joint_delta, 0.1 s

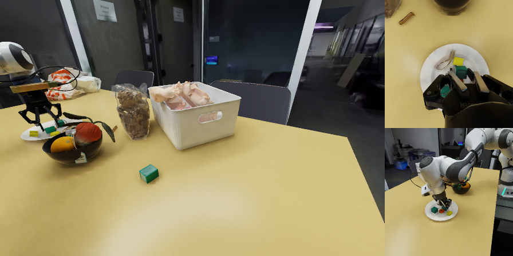R joints 47 49 9 -69 -14 98 -18, 433 506 33, -9 -35 -93, -97 24 0, 50. Camera 153 -347 341, 79 40 -46, 44 -90 -2

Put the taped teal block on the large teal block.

R488485509469512524493501
